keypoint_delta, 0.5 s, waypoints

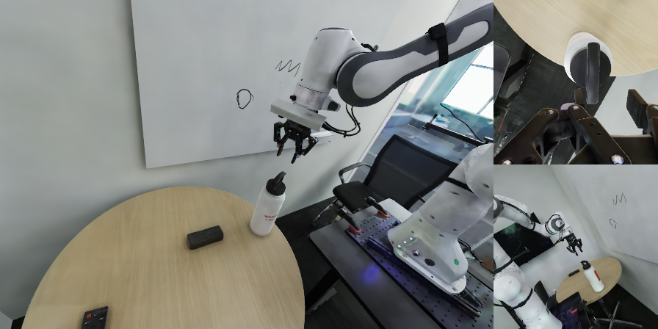R 195 300 542, 0 100 0, -82 0 57, 48. Camera 655, 12 55 83, 98 -21 0

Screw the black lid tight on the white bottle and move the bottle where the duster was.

done
